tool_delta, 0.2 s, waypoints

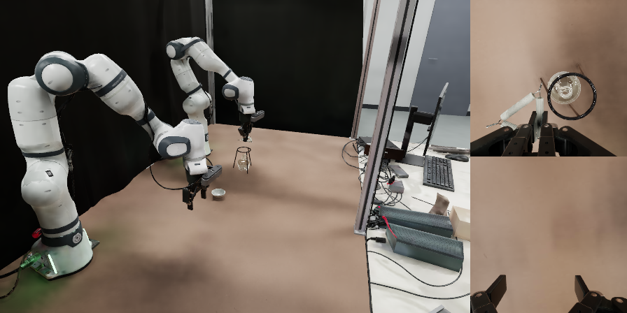R -155 655 1018, 0 100 0, -47 0 -88, 88. L 62 594 1619, 1 100 1, -55 1 -84, 10. Camera 767, 0 40 92, 100 0 0

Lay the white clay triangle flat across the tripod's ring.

R500500500 L510546491499500497490
